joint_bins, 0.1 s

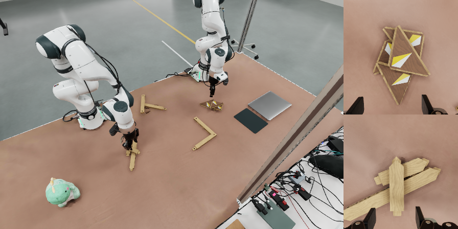R joints -7 -1 28 -154 3 154 165, 391 -369 94, 1 2 -100, -56 83 1, 59. L joints -5 -19 -33 -162 -17 144 -71, 303 330 135, 0 0 -100, 77 -64 0, 80. Camera 1061 -512 1104, -56 36 -75, 53 85 1

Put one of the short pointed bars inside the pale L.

130 128 126 128 128 128 128 167 128 128 128 128 128 128 128 228
